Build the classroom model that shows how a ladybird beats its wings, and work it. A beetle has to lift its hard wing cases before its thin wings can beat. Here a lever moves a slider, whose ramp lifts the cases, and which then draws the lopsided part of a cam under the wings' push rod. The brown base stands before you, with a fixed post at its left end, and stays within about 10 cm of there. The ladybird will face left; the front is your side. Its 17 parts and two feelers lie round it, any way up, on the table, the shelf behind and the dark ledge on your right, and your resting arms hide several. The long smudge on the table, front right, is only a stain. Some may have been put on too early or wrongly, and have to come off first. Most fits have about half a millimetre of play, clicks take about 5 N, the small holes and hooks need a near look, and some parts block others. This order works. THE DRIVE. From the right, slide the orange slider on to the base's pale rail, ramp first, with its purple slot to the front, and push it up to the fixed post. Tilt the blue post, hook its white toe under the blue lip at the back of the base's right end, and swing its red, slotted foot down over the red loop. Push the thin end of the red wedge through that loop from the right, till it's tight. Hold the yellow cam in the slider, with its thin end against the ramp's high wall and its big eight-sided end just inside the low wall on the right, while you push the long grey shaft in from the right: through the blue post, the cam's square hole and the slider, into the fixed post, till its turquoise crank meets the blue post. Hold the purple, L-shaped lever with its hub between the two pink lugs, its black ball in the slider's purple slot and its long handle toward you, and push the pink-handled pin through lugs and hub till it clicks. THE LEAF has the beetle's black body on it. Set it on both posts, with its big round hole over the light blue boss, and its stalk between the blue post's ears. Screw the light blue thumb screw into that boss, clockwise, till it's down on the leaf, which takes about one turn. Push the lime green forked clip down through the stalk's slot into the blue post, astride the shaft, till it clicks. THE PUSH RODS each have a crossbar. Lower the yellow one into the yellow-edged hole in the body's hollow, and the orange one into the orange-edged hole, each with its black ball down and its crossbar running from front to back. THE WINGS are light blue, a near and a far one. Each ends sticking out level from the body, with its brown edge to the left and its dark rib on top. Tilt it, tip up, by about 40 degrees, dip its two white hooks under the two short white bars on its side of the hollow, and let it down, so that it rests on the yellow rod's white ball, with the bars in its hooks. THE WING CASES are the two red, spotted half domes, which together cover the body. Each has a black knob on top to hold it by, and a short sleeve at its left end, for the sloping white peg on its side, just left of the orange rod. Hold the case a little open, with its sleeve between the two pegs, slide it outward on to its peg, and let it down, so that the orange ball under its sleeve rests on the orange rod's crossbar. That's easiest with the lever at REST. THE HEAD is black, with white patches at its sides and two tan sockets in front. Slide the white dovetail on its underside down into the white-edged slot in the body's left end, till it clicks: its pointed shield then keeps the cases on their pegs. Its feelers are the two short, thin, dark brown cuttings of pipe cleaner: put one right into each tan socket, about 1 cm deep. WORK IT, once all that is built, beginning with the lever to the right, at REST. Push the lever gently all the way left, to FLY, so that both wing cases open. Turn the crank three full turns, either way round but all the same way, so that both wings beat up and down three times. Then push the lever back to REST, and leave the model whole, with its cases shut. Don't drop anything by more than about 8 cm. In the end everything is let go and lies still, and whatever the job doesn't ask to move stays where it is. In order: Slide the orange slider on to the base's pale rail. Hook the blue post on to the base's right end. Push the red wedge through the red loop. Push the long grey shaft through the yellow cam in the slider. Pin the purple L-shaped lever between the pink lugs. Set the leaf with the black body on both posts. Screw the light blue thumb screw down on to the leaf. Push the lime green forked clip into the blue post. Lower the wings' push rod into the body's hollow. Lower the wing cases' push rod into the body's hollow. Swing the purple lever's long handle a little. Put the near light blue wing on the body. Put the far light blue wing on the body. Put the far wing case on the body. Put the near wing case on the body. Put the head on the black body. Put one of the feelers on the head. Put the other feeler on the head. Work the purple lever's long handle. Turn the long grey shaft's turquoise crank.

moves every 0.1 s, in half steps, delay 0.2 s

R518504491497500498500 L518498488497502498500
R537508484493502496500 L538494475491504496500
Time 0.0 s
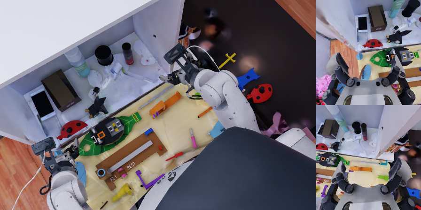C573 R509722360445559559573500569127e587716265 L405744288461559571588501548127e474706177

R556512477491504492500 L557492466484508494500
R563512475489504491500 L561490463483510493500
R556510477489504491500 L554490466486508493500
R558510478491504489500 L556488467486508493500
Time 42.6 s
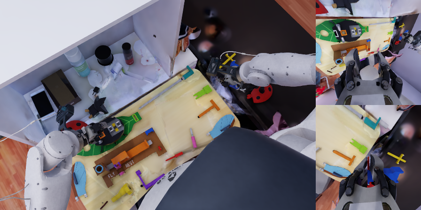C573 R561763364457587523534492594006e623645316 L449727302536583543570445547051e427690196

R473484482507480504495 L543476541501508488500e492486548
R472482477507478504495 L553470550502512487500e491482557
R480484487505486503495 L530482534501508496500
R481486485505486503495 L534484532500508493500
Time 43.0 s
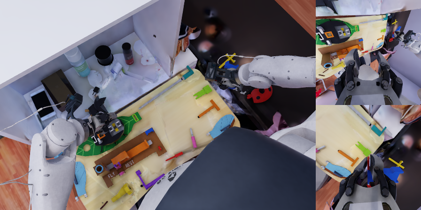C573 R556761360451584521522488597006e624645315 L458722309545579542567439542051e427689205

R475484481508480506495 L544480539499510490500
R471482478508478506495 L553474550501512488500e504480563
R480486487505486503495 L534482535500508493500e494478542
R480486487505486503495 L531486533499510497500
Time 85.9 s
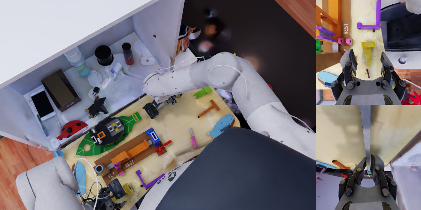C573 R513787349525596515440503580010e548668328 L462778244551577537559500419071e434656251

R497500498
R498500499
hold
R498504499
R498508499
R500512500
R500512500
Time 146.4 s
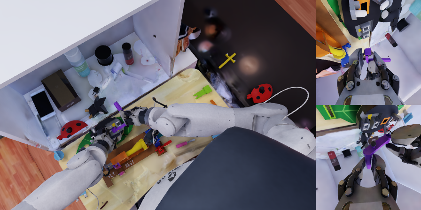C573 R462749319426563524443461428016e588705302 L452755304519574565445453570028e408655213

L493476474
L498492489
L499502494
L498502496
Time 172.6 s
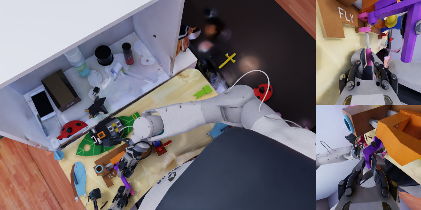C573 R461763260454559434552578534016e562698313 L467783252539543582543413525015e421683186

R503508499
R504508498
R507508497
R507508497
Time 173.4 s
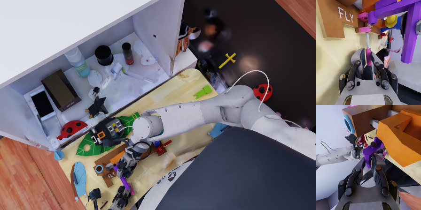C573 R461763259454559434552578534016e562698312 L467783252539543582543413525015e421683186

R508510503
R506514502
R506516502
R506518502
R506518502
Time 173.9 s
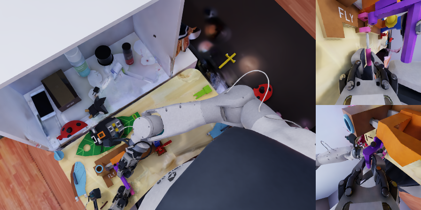C573 R461763259454559434551579534016e562698312 L467783252539543582543413525015e421683186

R508518503
R509516504
R509516504
R509518504
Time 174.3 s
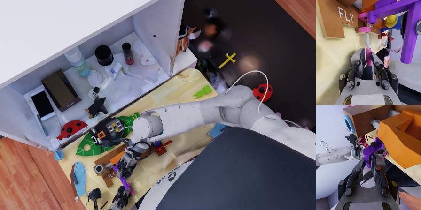C573 R460764259454558433551579534016e562698312 L467783252539543582543413525015e421683186

R509518504
R509516504
R509516504
R509518504
R509516504
R509516504
R509516504
R509518504
R509508504
R509500504498500496490
R509492504
R508486503497498498490
R503488499
R503494499
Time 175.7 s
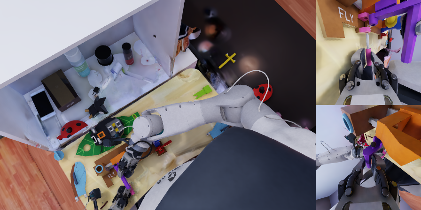C573 R461763259455559433552578533016e562698313 L467783252539543582543413525015e421683186

hold
hold
hold
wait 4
R498506499499502502490
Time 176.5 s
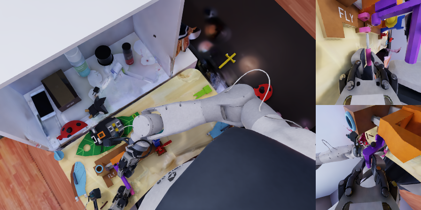C573 R462762259455558432552579533016e562697313 L467783252539543582543413525015e421683186

R497512498
R497516501
R498514499
R499516497
R499518497
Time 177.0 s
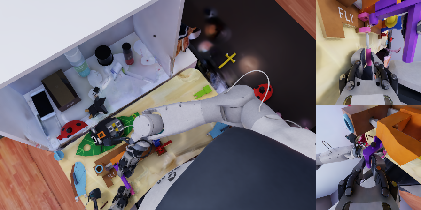C573 R461763260454557432552579532016e562698312 L467783252539543582543413525015e421683186

R503516499
R507516500
R507516500
R507516500
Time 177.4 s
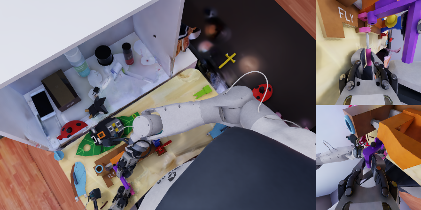C573 R460763259454556432551580531016e562698312 L467783252539543582543413525015e421683186

R507516500
R507516500
R507516500
R507516500
R507516500
R507516500
R507516500
R507516500
R507516500
R507514500
R507512500
R506510499
R506508499499498497490
R508508498
R509508497
R506504499
R507504500
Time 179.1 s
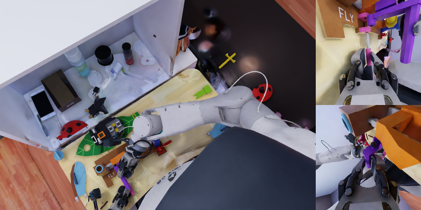C573 R461764259455557431551580532016e562698312 L467783252539543582543413525015e421683186

R505504503
R504502505
R499502504
R497502505
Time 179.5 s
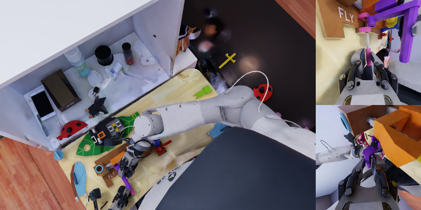C573 R462764259455557431552580532016e562698312 L467783252539543582543413525015e421683186

R494502501
R492500497
R493500496
R494502494
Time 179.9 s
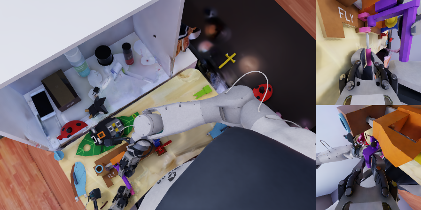C573 R462764260455557431552579532016e562698312 L467783252539543582543413525015e421683186

R498504496
R500506500
R502510501
R503510502
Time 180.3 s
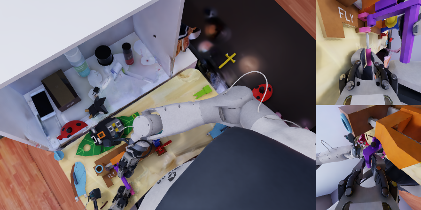C573 R461764259455557431552580532016e561698312 L467783252539543582543413525015e421683186

R502508501
R500504500
R500504500
R500504500
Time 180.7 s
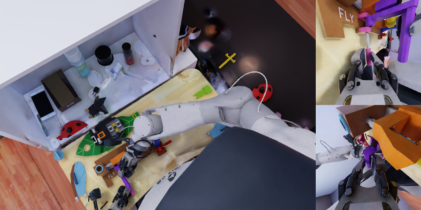C573 R461765259455557431552580532016e562698312 L467783252539543582543413525015e421683186

R500504500
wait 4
R498504499
R498508499503500499490
R500512500
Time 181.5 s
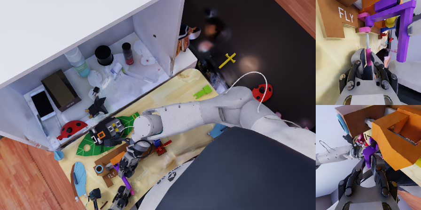C573 R461766259455557431552580532016e561698312 L467783252539543582543413525015e421683186

R500512500
R500508500
hold
hold
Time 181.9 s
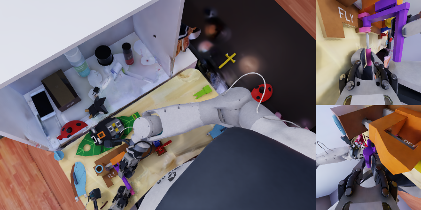C573 R461768259455558432552579533016e561699311 L467783252539543582543413525015e421683186

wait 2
R500502500
L497500505
L493500510
L492500512
L491498513
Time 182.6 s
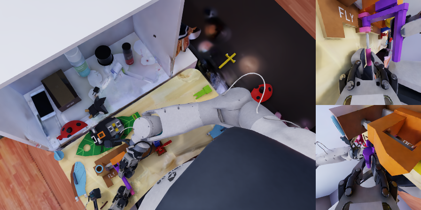C573 R461768259455558432552579533016e561699311 L467784252539543581543413525015e421683186

L493498514
L493498514
L492498512
L493498510
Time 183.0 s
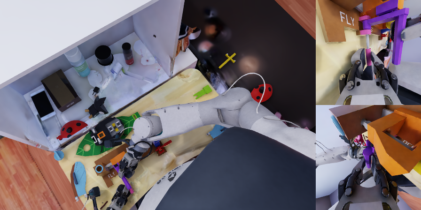C573 R461768259455558432552579533016e561699311 L467784253540543581543413525015e420683187

L493498510
L493498510
L493498510
L494498508
L494498508
L493498510
L497498505
hold
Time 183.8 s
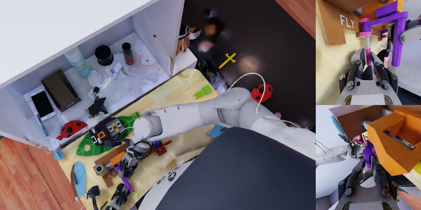C573 R461768259455558432552579533016e561699311 L466784254539543581543413525015e420683187

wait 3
L499498502500502500490
L496498507
L492498512
L492498512
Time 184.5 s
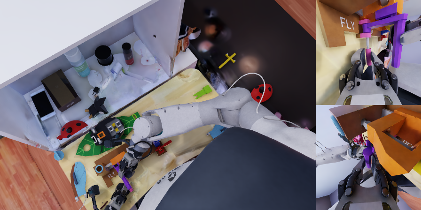C573 R461768259455558432552579533016e561699311 L466784255540543581543413525015e420682188

L491498513
L493500514
L493500514
L496500509
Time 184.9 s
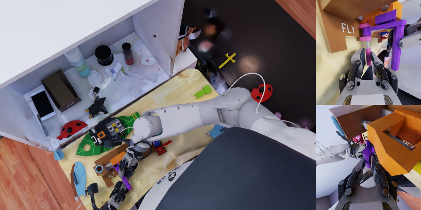C573 R461768259455558432552579533016e561699311 L464784257540543581543413525015e420682188

hold
hold
hold
hold
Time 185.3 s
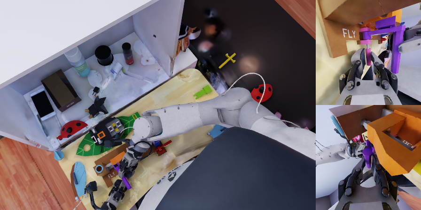C573 R461768259455558432552579533016e561699311 L463784258540543581544413525015e420682189

R500500500502500501516
R500500500502500501516
R500498500500500500514
hold
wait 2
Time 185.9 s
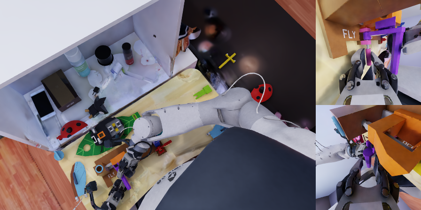C573 R461768259455558432552579533031e561699311 L463784258540543581544413525015e420682189

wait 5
L497500505
L492500512
L490498515
L490498515
L492500512500502500490
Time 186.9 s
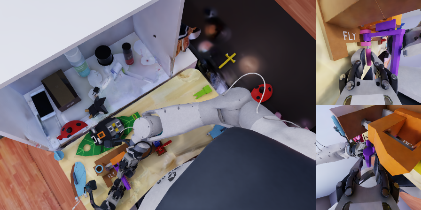C573 R461768259455558432552579533031e561699311 L463784259540543581543413525015e420682190

L491500513
L492498516
L492498516
L490498515
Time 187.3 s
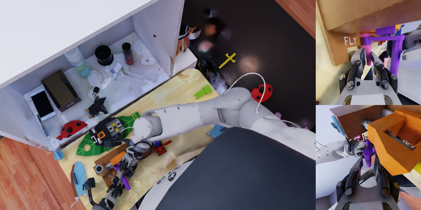C573 R461768259455558432552579533031e561699311 L462784261542543580543413524015e420682191

L490498515
L490498515
L490498515
L491498513
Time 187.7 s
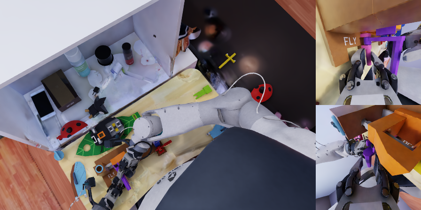C573 R461768259455558432552579533031e561699311 L462784261542543580543413524015e420682191

L491498513
L490498515
L490498515
L491498513
L491498513
L490496515
L490496515
L490498515
L493498510
L497498505500498500490
L499498502
L498498503500500500517
L498498503500500500517
L498498503502500501514
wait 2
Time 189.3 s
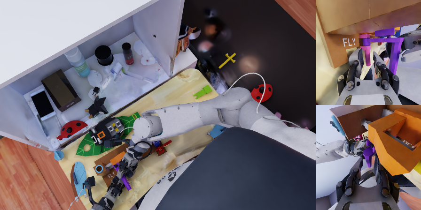C573 R461768259455558432552579533031e561699311 L462783262543543580543413524029e419682191

hold
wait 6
R508490513 L491494484
R518478527 L485484468
R520466538503498502500 L470480451498496496500
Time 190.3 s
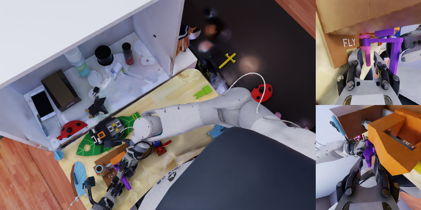C573 R462768259455558432552579533031e561699311 L461783261542543580543413524030e419681191

R519460539507496504500 L461478443497492493500
R510472524505496503500 L472488459496494495500
R506476523512488508500 L478496468493486488500
R504472527523478513500 L475494473493476481500
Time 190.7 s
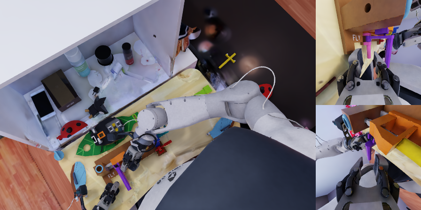C573 R466762266455559433550579536031e566695316 L455779254540542581541412526030e417677186

R499468540528476516500 L466496468492472480500
R498470542525474517500 L467494471492472480500
R498476547525474517500 L468494476492472480500e502490465
R494478552526476515500e493476514 L467496478491472477500e503490463
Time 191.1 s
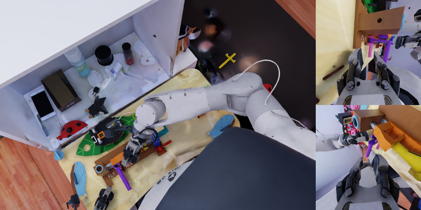C573 R466756272460565436537576554031e566690320 L447778250529542586524410536030e416676182

R490480554526476515512e491480513 L464492486493470478500
R485480555525476517512 L465492488493472481500
R483486558525478517507 L468492491493472478500
R485490558525476517500 L465492491493472478500
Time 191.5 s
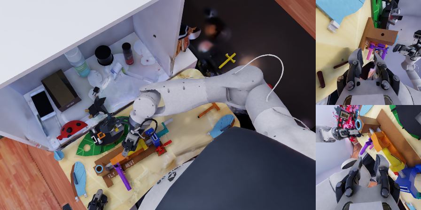C573 R466752282464572441517567572038e564684324 L439778247517544588502410544030e416674176

R485494558526476515500 L465490495494472479500e504486469
R481496557524476514500 L465490498493472481500e505486467
R480500554524476514500 L464492500492470480500
R480504554526476515500 L466492504493470478500
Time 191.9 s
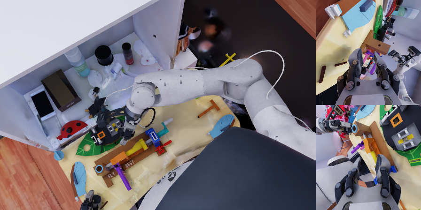C573 R463750294464578448496554584042e561679326 L431777246504547588478414547030e416671173

R481508550526476515500 L467492507494470479500
R479510546526476515500e483498496 L467492507494472479500
R481514540525476517500e484504494 L467490509494472479500
R478516533522476517500 L465490513493472481500e499486483
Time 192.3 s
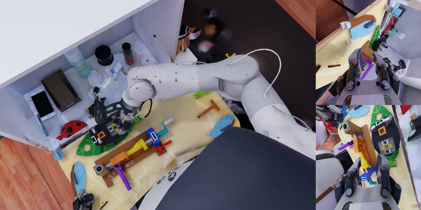C573 R459751305464583457475536590042e557676327 L422776247492552585455422544030e416669170

R482524527523476513500 L467488517493472481500e500488486
R482528524524476514500 L466490515494470479500
R483534515524476514500 L469490518494470479500
R486542507524476514500 L468488522493472481500
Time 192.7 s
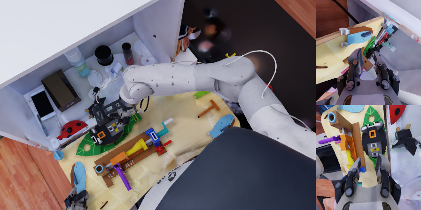C573 R455755312461586466456516588042e554676326 L415775249482559579436432536030e415666168

R481550492513484509500 L468486527493472481500
R481556482503494502500 L468488527496472481500
R487534487 L469488528496472481500
R498514492 L469488528493472481500
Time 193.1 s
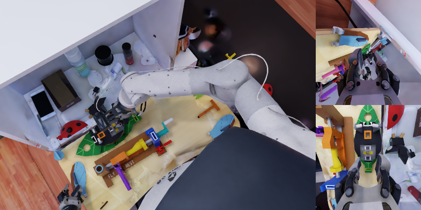C573 R451763313458586472444499583042e551678324 L408775252475567570419445523030e414664168

L471486533495472482500
L474486535495470482500
L476488537496470481500
L477488538496472481500
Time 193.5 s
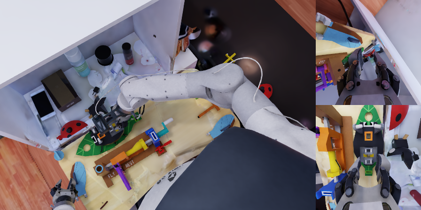C573 R451766312458587472444500583042e549680322 L402774256470575559409459506030e413664170

L474488535495472482500
L474488535495472482500
L476488539495472482500
L476488539495470482500
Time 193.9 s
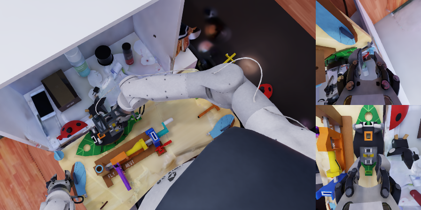C573 R451766312458587472444500583042e549680322 L397773262470582549405473488030e413666174

L479488539495470482500
L477488538495470482500
L479488539495470482500
L481488540495470482500
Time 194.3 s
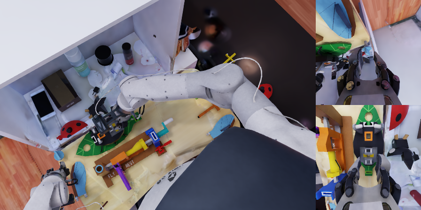C573 R451766312458587472444500583042e548680322 L394772268473589538406486468030e412669181

L486490536494470484500
L486490532494474487500
L488492525497482491500e513526523
L489494519497488493500e516526516
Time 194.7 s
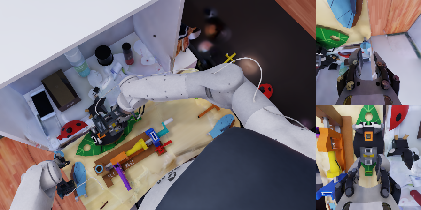C573 R451766312458587472444500583042e548680322 L392771274479594528414496449030e413672189

L497498515500490493500
L496498514499492494500
L497498512498492496500
L494496516499492497500
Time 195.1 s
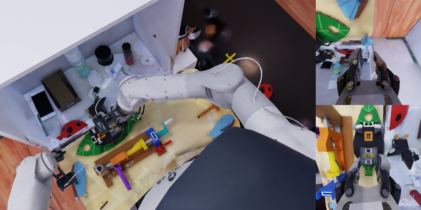C573 R451766312458587472444500583042e548680322 L391770278482595524419500442030e415676193

L494496516499492497500e513520513
L494496508e512518508
hold
L499502497
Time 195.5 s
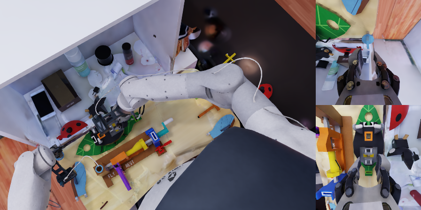C573 R451766312458587472444500583042e548680322 L391769281483596523422501438030e416678196

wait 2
R493514496
R488526492
R494522491
R494518494
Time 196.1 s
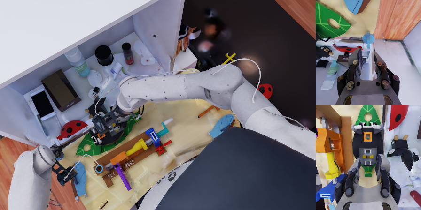C573 R449768312458586472444499583042e547680322 L391769281484596523422502437030e417678196

R493518496
R493518493
R496516495
R497512498
